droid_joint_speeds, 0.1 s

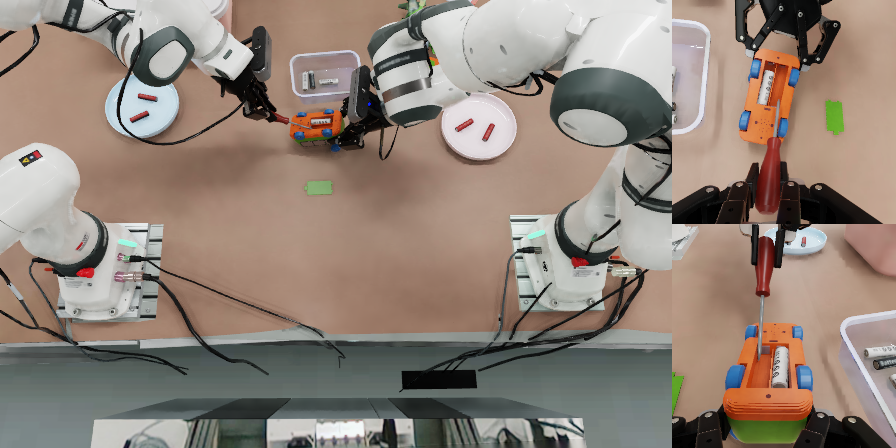R joints 79 23 -20 -133 133 150 -149, 286 -9 54, 9 73 -68, 99 -12 0, 61. L joints 43 31 -81 -149 13 160 37, 295 133 122, -16 -42 -90, -98 -4 20, 24. Camera -242 -14 1030, 28 0 -96, -2 -100 -1

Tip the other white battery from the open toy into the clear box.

[0.00, -0.01, 0.00, 0.00, -0.01, 0.01, 0.01, 0.76, 0.05, -0.14, -0.14, 0.07, -0.03, -0.19, -0.11, 1.00]
